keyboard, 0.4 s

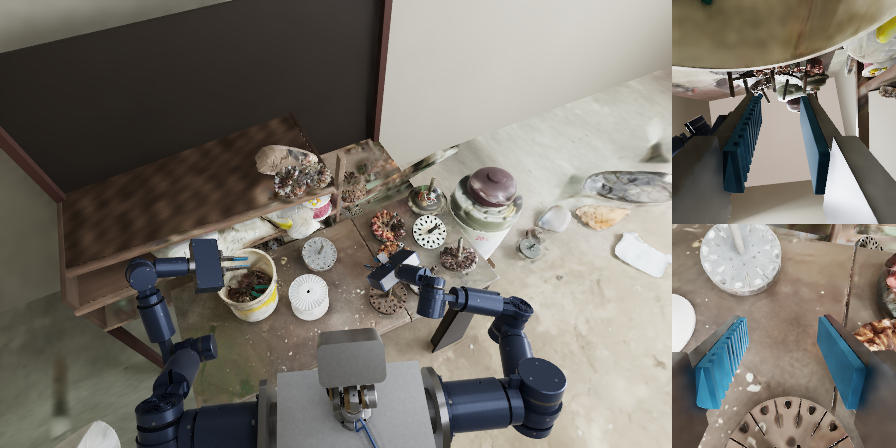R 102 1158 642, -49 67 56, 76 1 65, 40. L -311 1065 597, 82 47 32, -28 -16 95, 22. Camera 1314, -2 82 57, 100 2 0

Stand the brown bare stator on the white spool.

R> d66 r8 s68 k4 e8 l4 z20 L> x1
